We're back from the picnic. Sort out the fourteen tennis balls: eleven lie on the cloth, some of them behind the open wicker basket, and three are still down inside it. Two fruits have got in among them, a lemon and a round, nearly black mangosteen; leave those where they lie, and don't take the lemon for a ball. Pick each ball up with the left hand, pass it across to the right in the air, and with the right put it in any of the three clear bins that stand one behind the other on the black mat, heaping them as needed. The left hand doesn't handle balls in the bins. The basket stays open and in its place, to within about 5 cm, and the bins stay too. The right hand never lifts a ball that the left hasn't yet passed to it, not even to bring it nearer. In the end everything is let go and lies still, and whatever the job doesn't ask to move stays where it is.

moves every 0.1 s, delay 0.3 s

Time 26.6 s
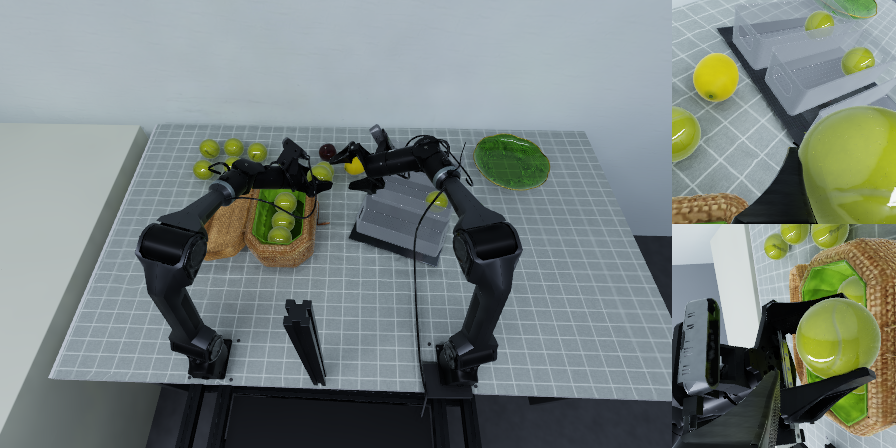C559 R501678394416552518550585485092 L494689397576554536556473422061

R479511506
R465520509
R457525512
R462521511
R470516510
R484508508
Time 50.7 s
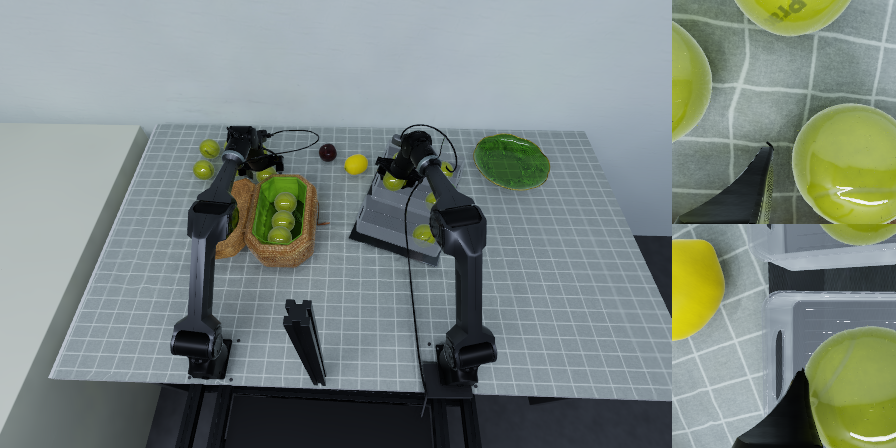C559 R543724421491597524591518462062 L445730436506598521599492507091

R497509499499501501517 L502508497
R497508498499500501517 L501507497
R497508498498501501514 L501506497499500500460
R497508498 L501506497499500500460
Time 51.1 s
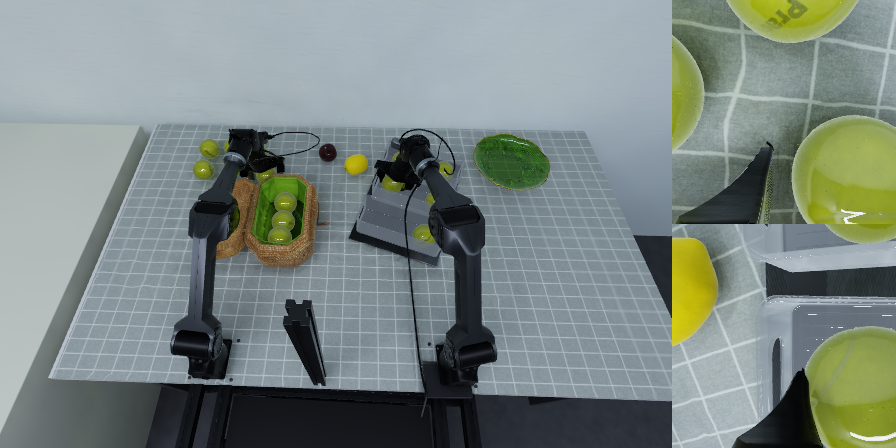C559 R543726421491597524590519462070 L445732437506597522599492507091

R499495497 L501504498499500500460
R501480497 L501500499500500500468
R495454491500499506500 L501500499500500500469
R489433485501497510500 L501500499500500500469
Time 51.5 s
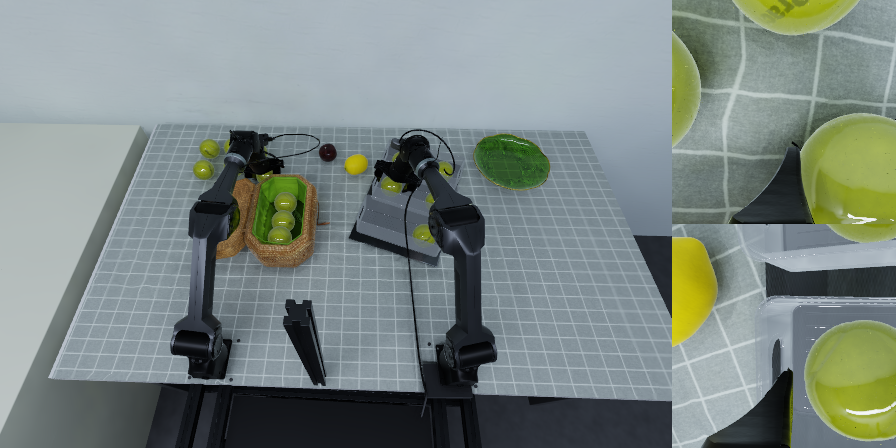C559 R543726421490597523590518461077 L445734436506598521599492507062

R470425474502494520514 L501487499
R455426466503491528514 L501473499
R443435458503489535508 L501448499505500499490
R437443454503488540500 L500427500510500499490
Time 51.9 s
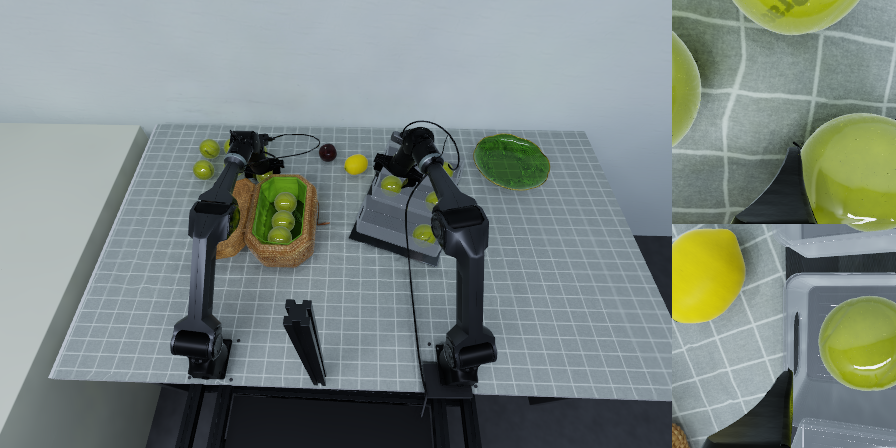C559 R536707416476594524588532465087 L445733436506598521599492507061

R435448456503488541500 L510418492512504496490
R434449457504488542500 L521416483511509495490
R446457465504490534500 L535437472508516493490
R456465472504492526500 L547457466506521491490
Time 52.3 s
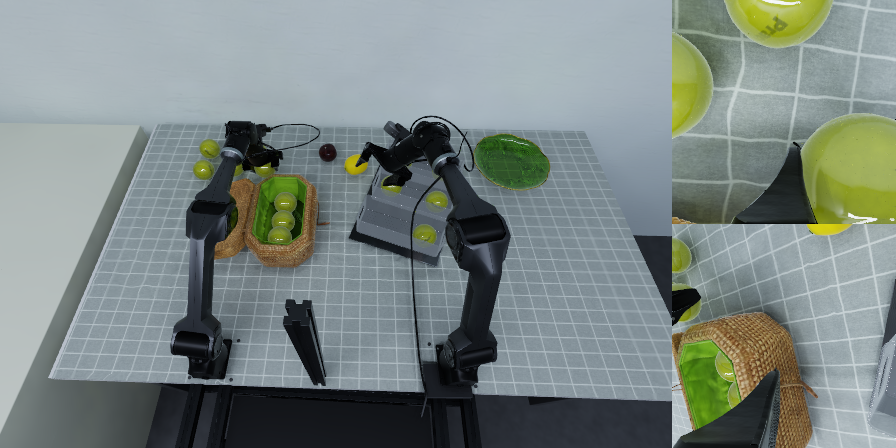C559 R517690403441578522574563475091 L446716436507596528599491506061

R475477484503495515500 L553472463510524488490
R488487493502498508500 L555477465516526486490
R497493497502499503500 L554477467521526484490
R499496499 L553476470524526483490
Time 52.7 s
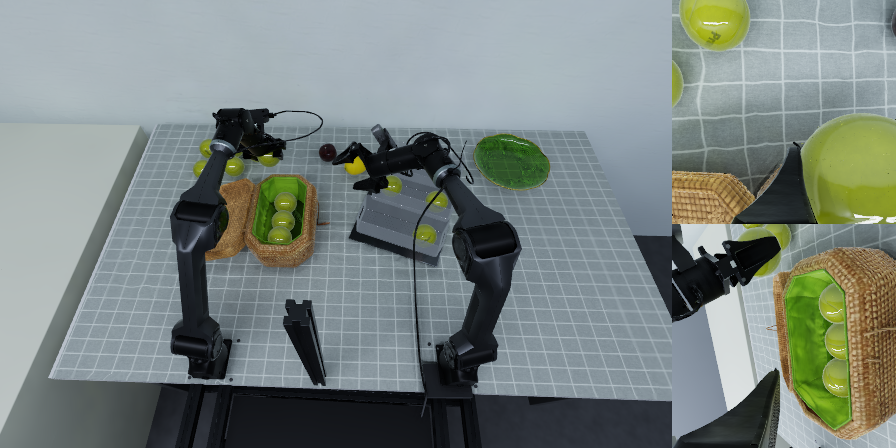C559 R502679394418554518552584484091 L458700425521593531597482486061

R500496499 L549477472523525484490
R500496499 L546479474522524485490
R500497499 L544480474521522486490
R500498499 L543481474521521486490
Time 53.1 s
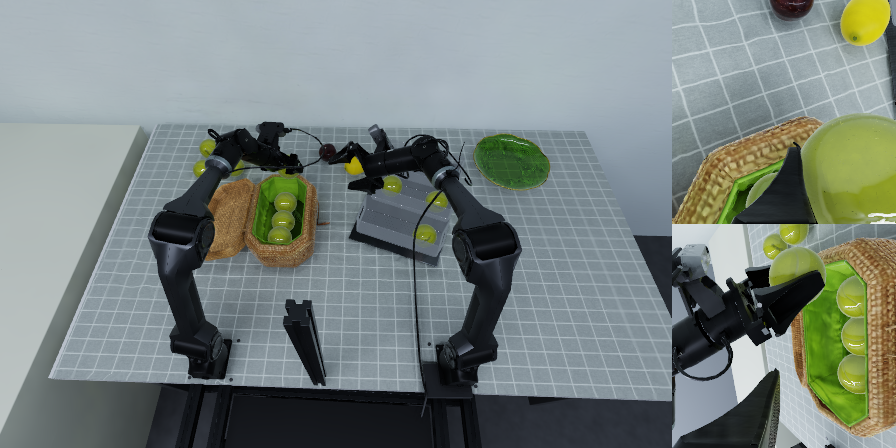C559 R501678394417552518550585485091 L476695410551577538582470451061

L539482476519518487490
L536482478517516488490
L523484488511510492490
L511487495507505495490
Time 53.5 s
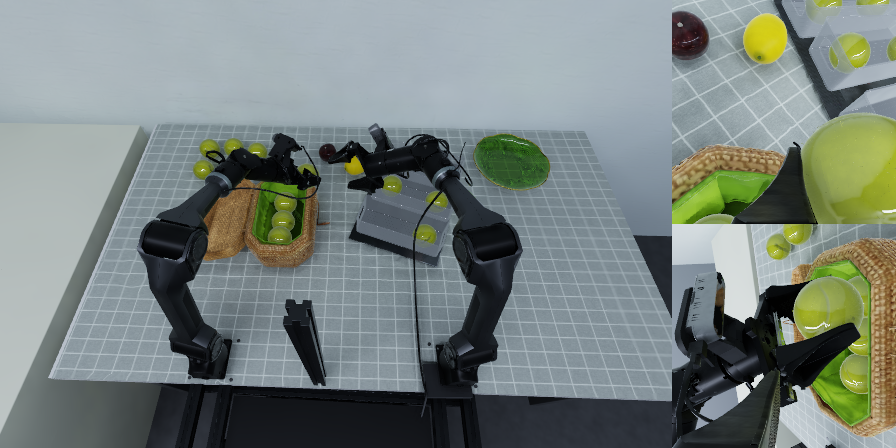C559 R501677394416552519550586486091 L489692400570561536563471428061

L503489500503501497490
L501491501
L500491501
L500491501
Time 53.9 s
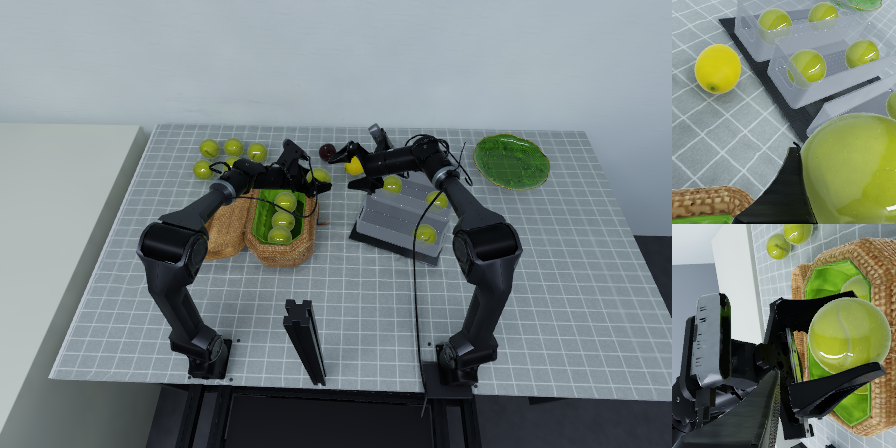C559 R501677394416552519550586486091 L493691397575556535557473422061

L500493501
L500495501
L500497501
hold
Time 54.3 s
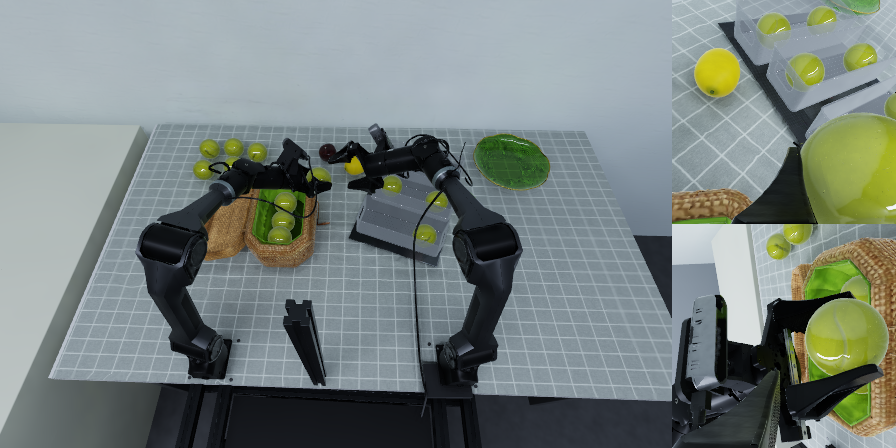C559 R501677394416552519550586486091 L493689397575555536557473422061

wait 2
R491508503
R481517506
R466526509
R456532511
R460526511
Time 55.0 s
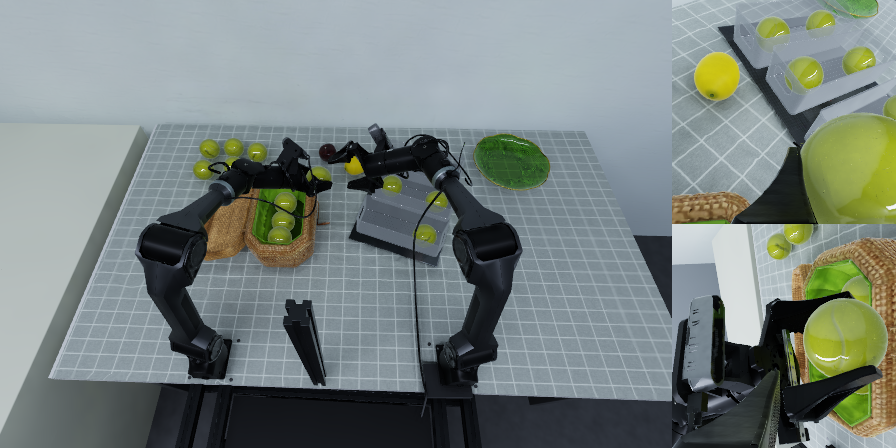C559 R499678394416551519550586486091 L493689397576554536557473422061

R468518510
R482508508
R491502507
R496499505501501500460
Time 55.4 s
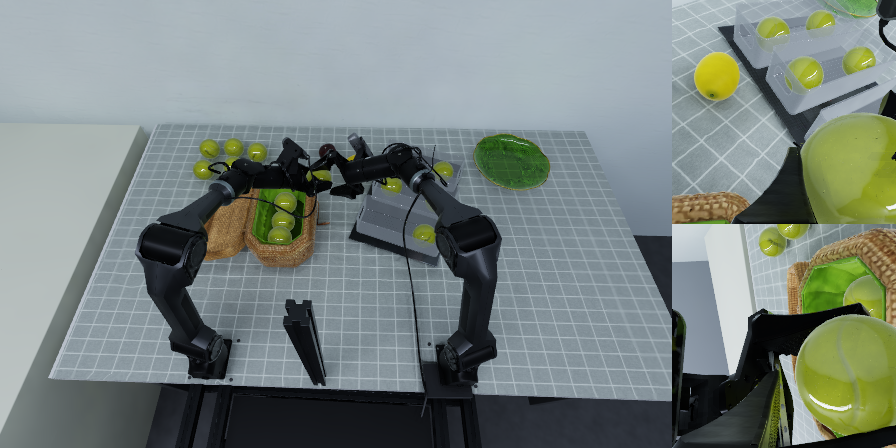C559 R486688396416552517550585485091 L493689397576554536557473422061

R498499504500501500460
R498500503500501500460
R498501503500501500467
R499501503500501500468
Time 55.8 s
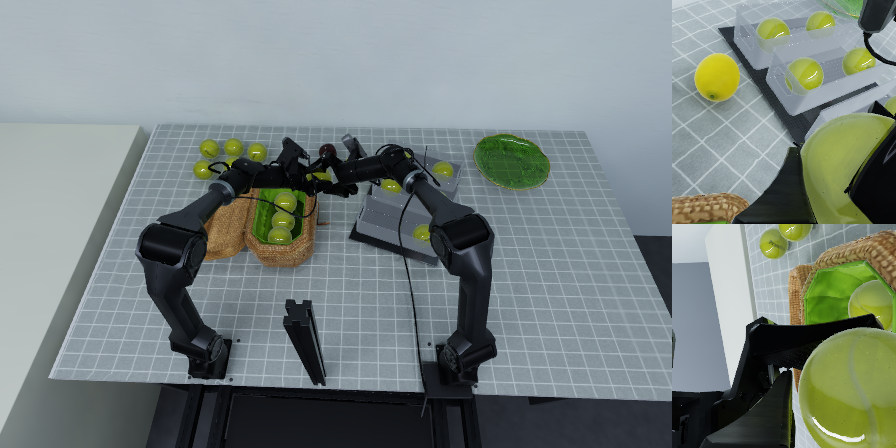C559 R485688397416552518550586486063 L494689398576554536557473422061

R499501503500501500469
R499501502 L500500500500500500532
R500501502 L500500500500500500532
L500500500500500500525
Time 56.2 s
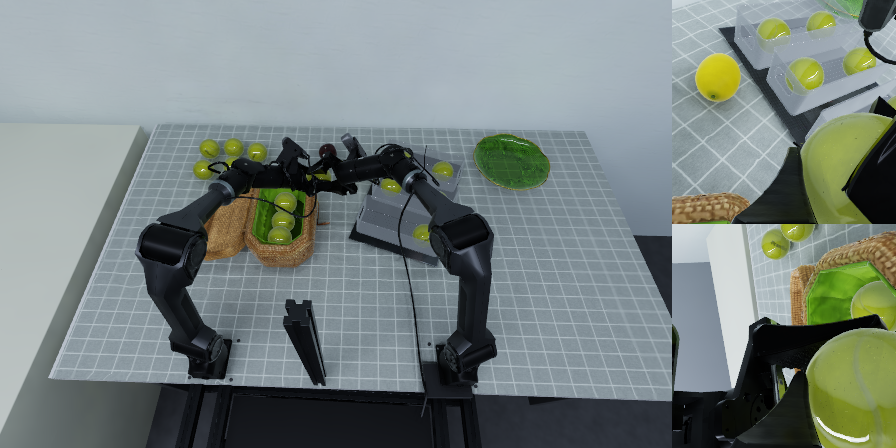C559 R484688397416552518550586486062 L493689398575554537557473422061

L500501499500500500507
R514497498 L490495494
R528498499 L480489489
R553502495498501489490 L458492493497497502500
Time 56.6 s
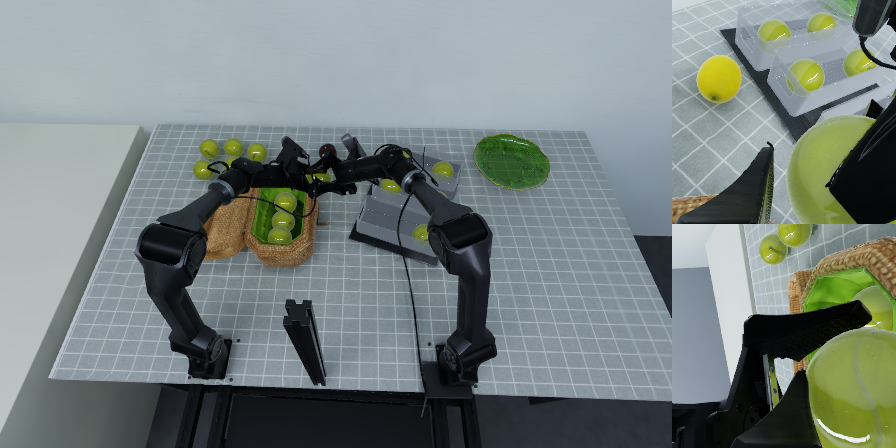C559 R484689398417552519550585485062 L493688398576554537557474422091

R574505493496504478490 L438500500494492505500
R581512488493506467490 L425515514490486510500
R581520484491508460490 L421526524488482512500
R575530482490509456490 L421532533487478514500
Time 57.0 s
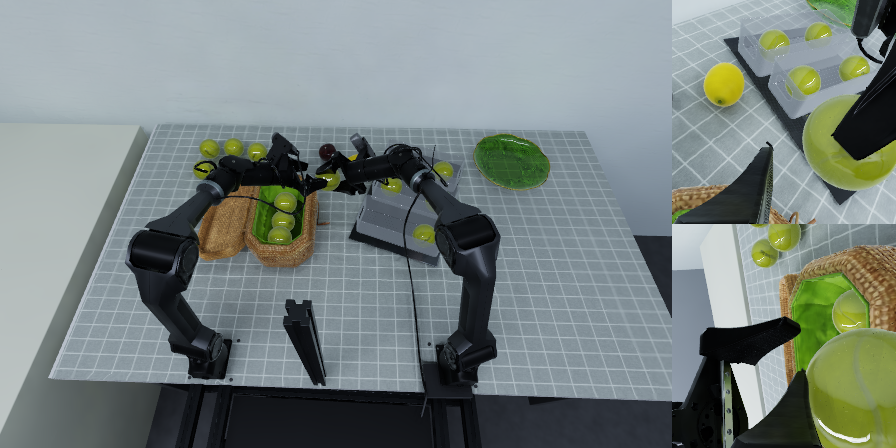C559 R497690398422559520557581483062 L483682397575553540559474424091

R572534482490510454490 L422536538486475515500
R555533487492509461490 L423540541484472516500
R536531491494507469490 L423542543484470517500
R519520495497504482490 L423543545484469518500
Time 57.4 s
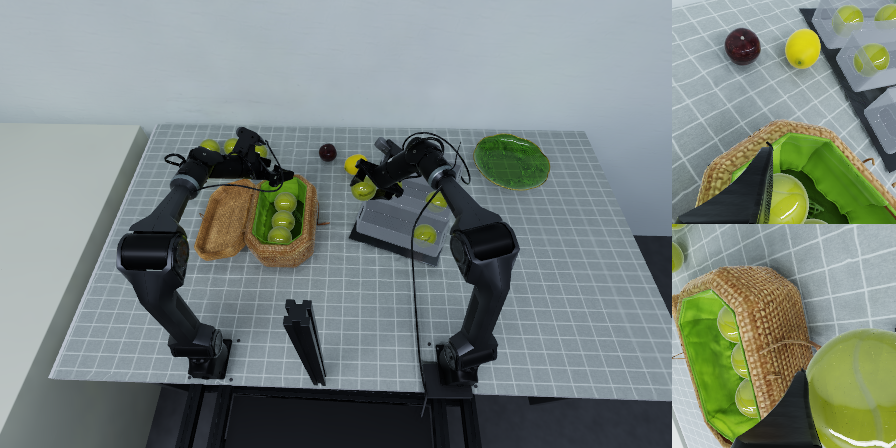C559 R522699392459590516584544469062 L459688407557567546577475442091

R509511497498501491490 L423544546485469518500
R505504498499500496490 L427545545485469518500
R503503497 L431546542485470517500
R503503497 L447543532487476514500
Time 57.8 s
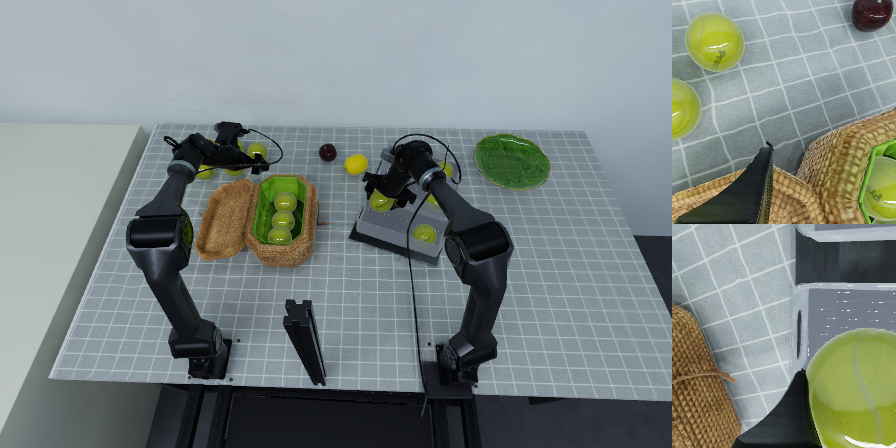C559 R530706390483598514590521462062 L434702426523585547596486478091

R504502498 L460539524490482511500
R503502498 L477527512494490507500
R502502498 L488516505497495504500
R501502499 L494508502499498503500
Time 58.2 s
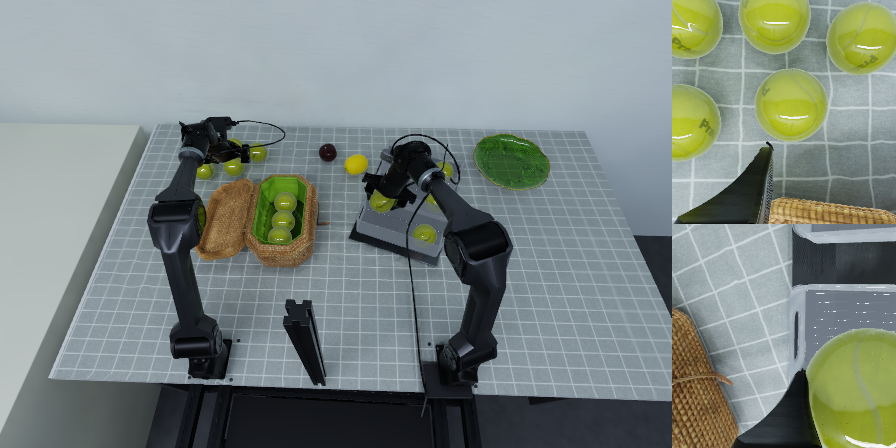C559 R530706390484598513590520462062 L419714437499592539600499504091

L496505502
L496505501
L496506501
L497506501
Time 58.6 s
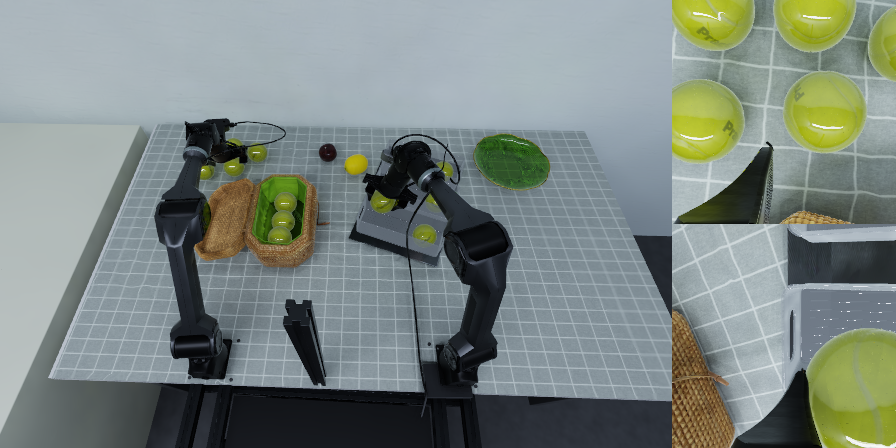C559 R531707390484598513591519462062 L417716438497593538600500507091

L498504501
L499502501
hold
hold
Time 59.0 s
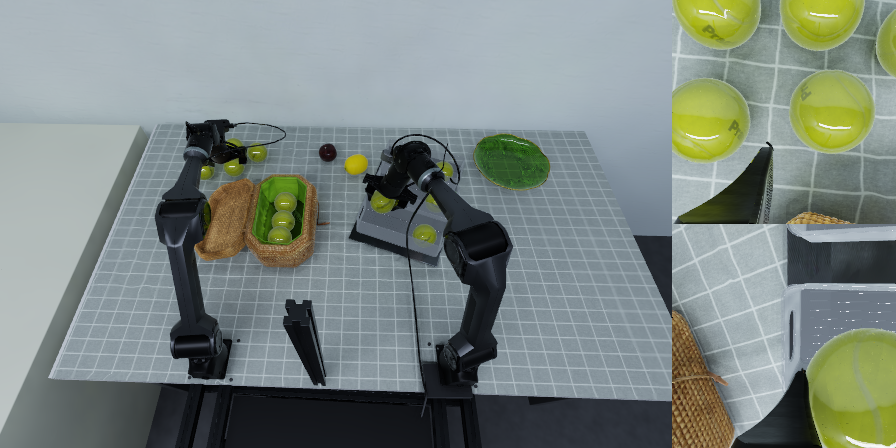C559 R531707390484598513591519462062 L416717438495593537600502507091

hold
hold
hold
hold
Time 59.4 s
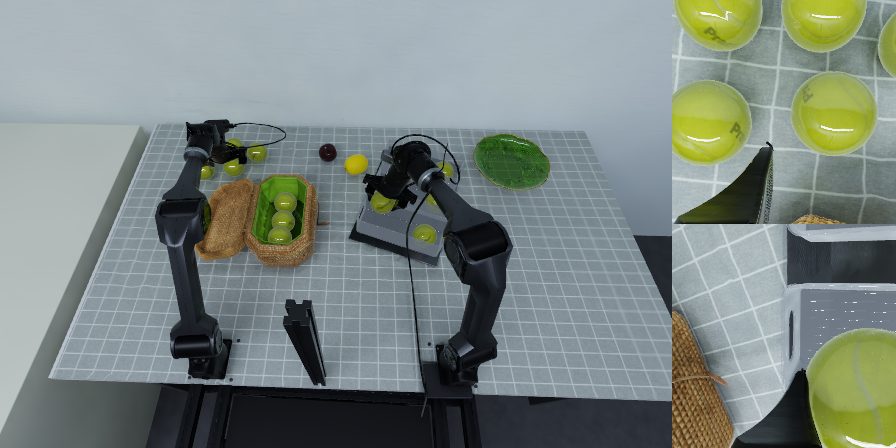C559 R531707390484598513591519462062 L416717438495593538600502507091

R499510500 L500509504499500500491
R498520501 L500517508499500500491
R496536503 L500528514500500500495
R494545505 L499534519
R494542506 L499530519
R493534506 L499523516
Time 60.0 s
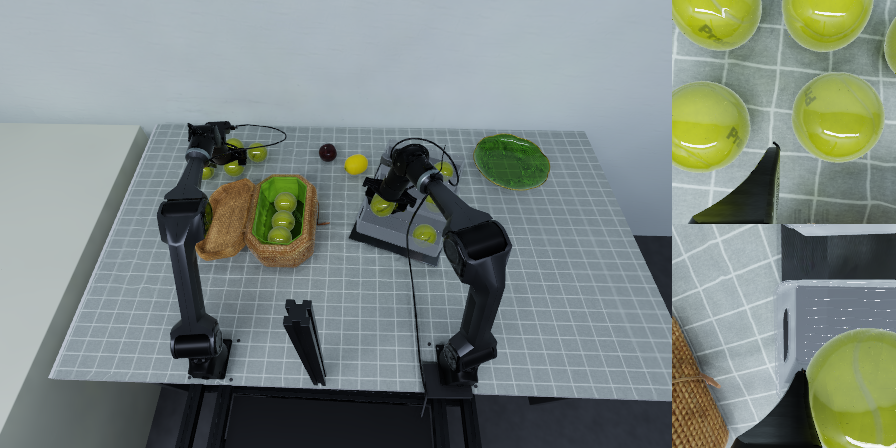C559 R531715389486598511591518461062 L416724440495593536600502507084

R494522506 L500514512
R494515505502500502490 L500508511
R495508504 L500502508
R496503503 L501499505
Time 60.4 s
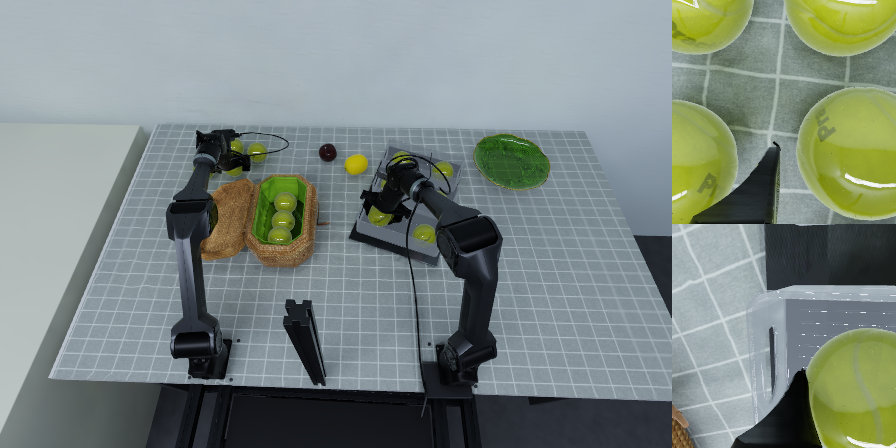C559 R530727390486598511591517462062 L416734444495593536600502507084

R496500503502499502517 L501497504
R497499502502499502517 L501496503
R496498502501499502514 L501496503501500500460
R497498502 L501496503501500500460
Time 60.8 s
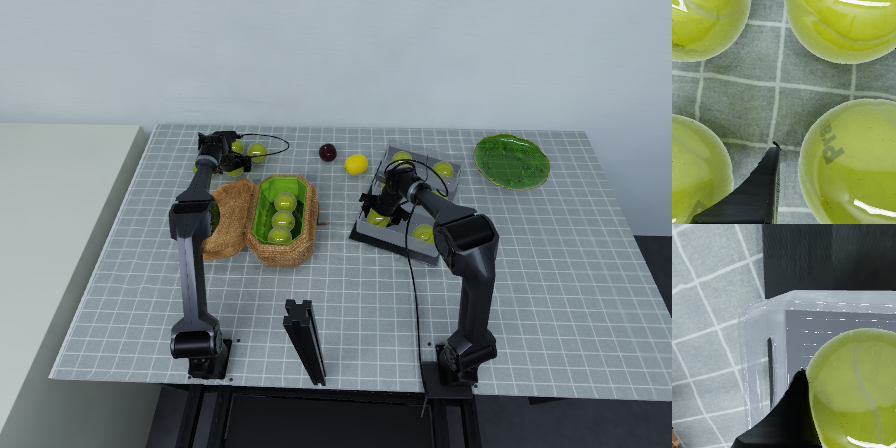C559 R530728390486598511591517462070 L416735445495593536600502507084

R499484501 L501497502501500500460
R502470501 L500499500500500500470
R495443501503499509500 L500499500500500500470
R488421500504497516500 L500499500500500500470
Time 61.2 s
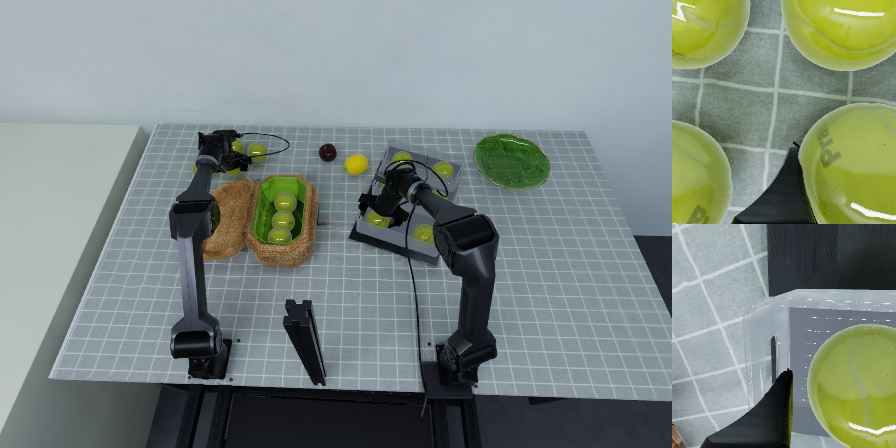C559 R529727390485598512591518463078 L416734446495593537600502507061

R470413502507494531514 L500484496
R457415504508491541514 L500469493
R447424505509490547507 L512445483502504497490
R443429505510489548500 L523425476504508495490
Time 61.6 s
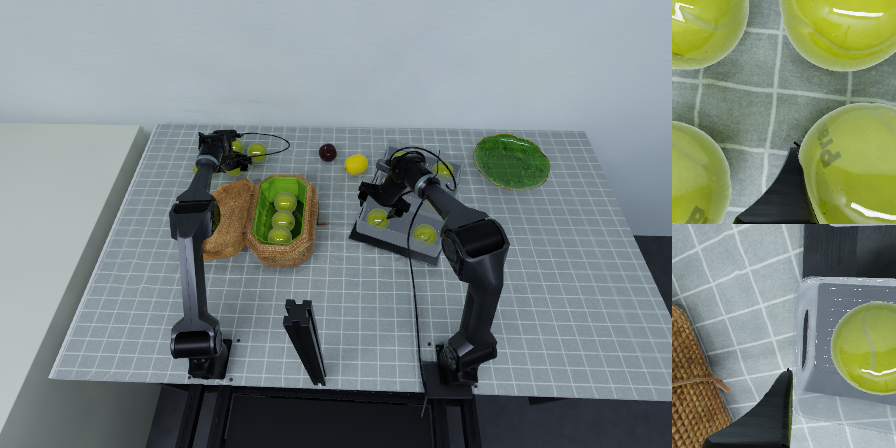C559 R524708390470594515588534466084 L416734446495593537600502507060

R451441504509491540500 L543423469508515492490
R460451504508493532500 L561431464509520489490
R478471504505497519500 L575445460511524487490
R491486504502498509500 L581453460512526485490
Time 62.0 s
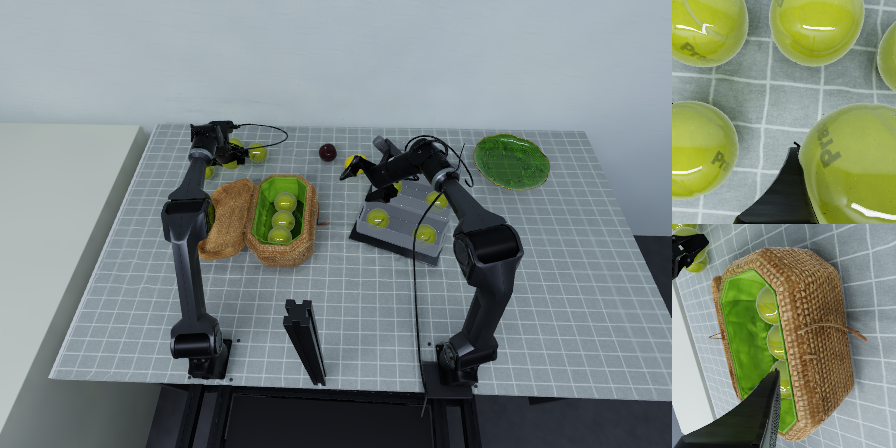C559 R506685392426565518562576481091 L420714440500592540600499501060

R498494502501499504500 L584459459514527484490
R500497502 L585463459515528483490
R501497502 L586469458516529483490
R501498502 L587473457517530482490
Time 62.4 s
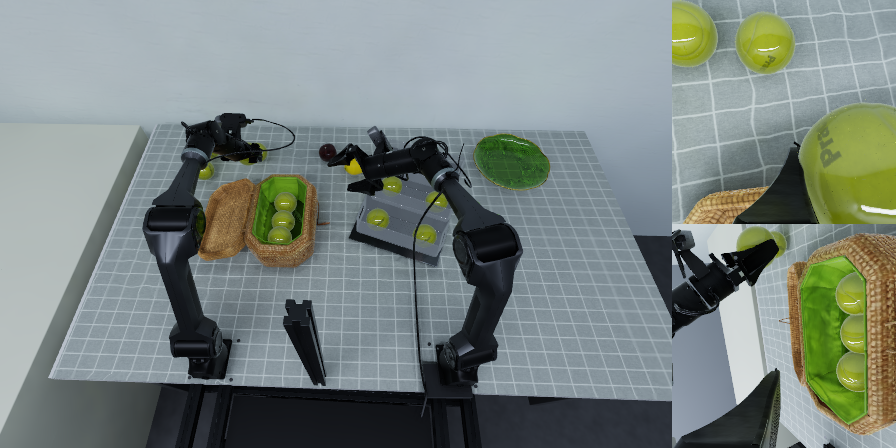C559 R500679393417553518551585485091 L445697425527585546595485473060

R501498502 L587481457516529483490
R501499502 L586487457516527483490
R501498501 L571494464513522486490
L555499471510517488490
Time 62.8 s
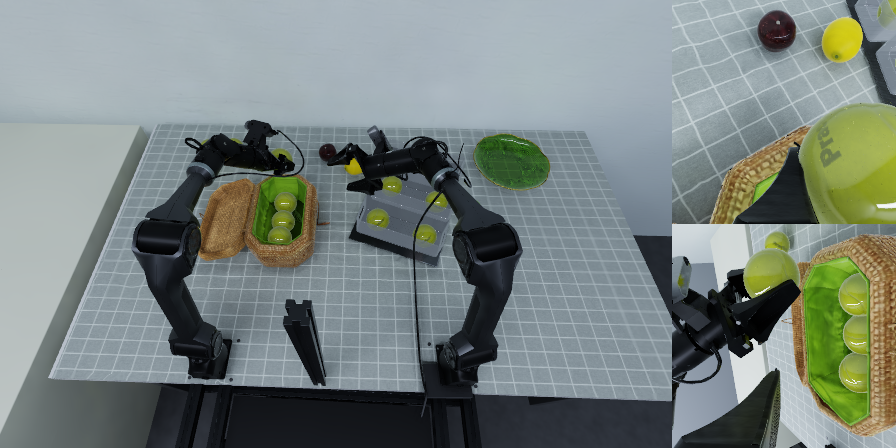C559 R500678393416552518550586486091 L473689409558569543576474440060

L531499484506509492490
L513498493503503496490
L503499499
hold
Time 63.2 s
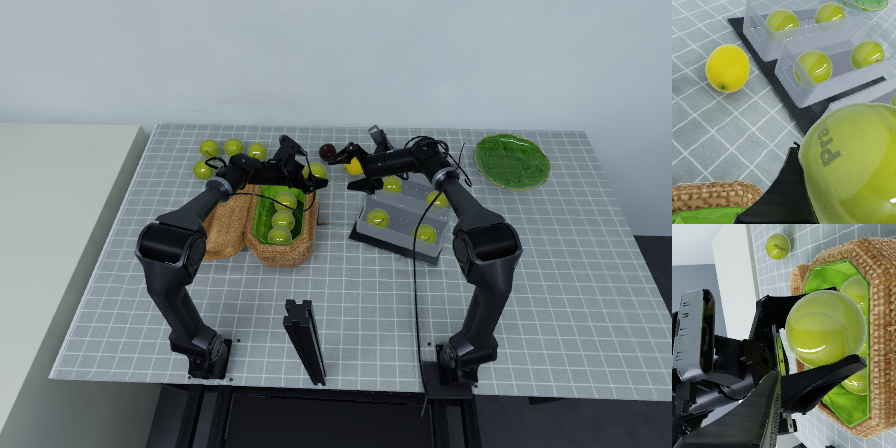C559 R500678394416551519549586486091 L493688397575556535556473421060

hold
hold
hold
hold
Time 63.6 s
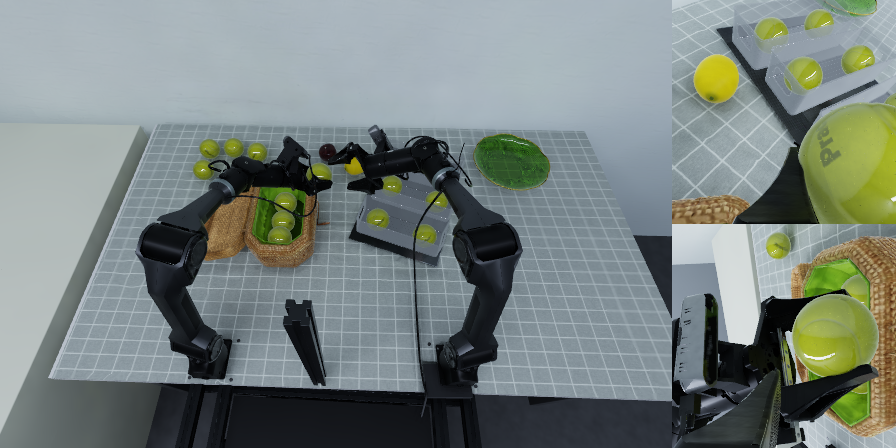C559 R500678393416551518549586486091 L494688398576555536556474421060

hold
hold
hold
R489505505
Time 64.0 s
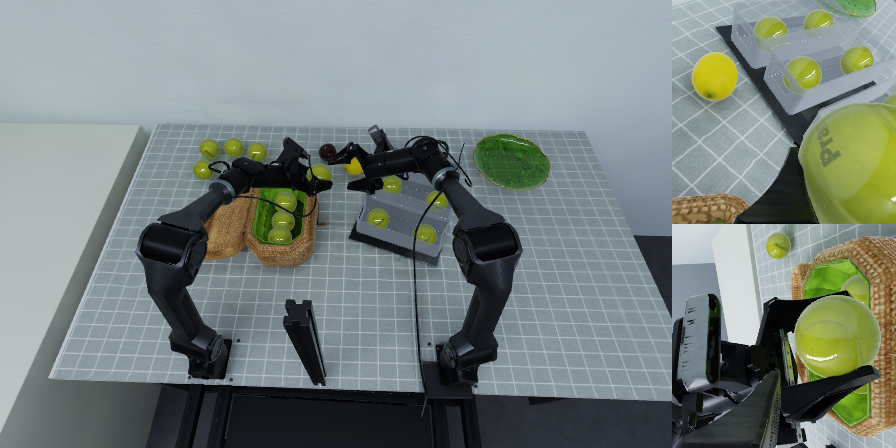C559 R500678393416551518549586486091 L494689397576554536556473422060

R479509509
R466518512
R455524511
R459522509
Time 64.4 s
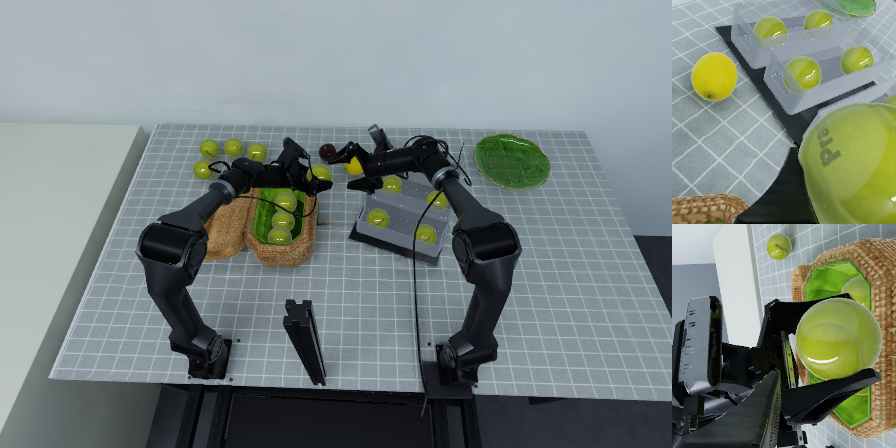C559 R498679395416551518549586487091 L494689397576554536556473422060

R468517507
R482509504
R491504503
R496501502500502500460
